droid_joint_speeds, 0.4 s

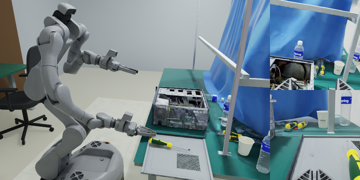R joints -38 -33 -70 -69 41 38 -44, 592 -188 30, 98 -2 -18, -2 -100 0, 5. L joints 80 8 49 -156 1 44 44, 441 7 356, 97 -8 -25, -4 -99 16, 58. Base. Camera 664 -1263 703, -16 93 -34, 99 17 0

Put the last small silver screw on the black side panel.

[0.00, 0.04, 0.00, 0.08, 0.00, 0.03, 0.03, 1.00, 0.00, 0.00, 0.00, 0.00, 0.00, 0.00, 0.00, 0.50, 0.000, 0.000, 0.000]
